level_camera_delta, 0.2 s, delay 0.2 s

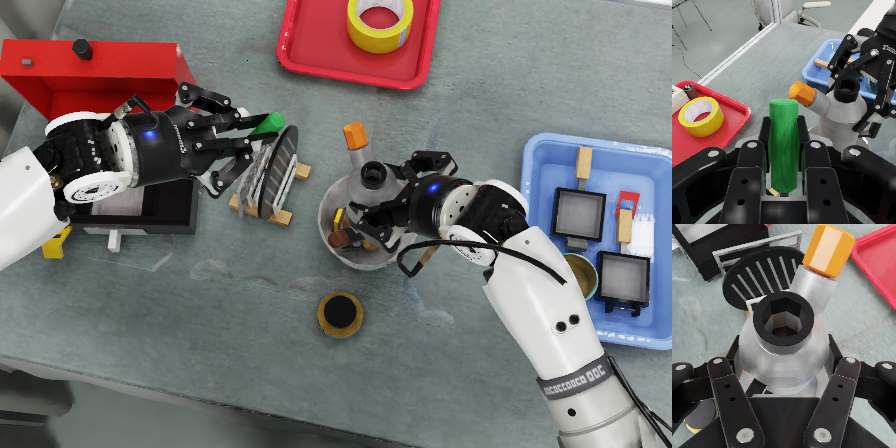R 47 847 320, -57 69 44, 62 0 79, 65. L -84 731 350, 82 43 37, 36 10 -93, 20. Camera 1052, 0 95 31, 100 0 0

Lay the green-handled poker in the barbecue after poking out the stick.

R502499501500500499459 L426586520493493542480
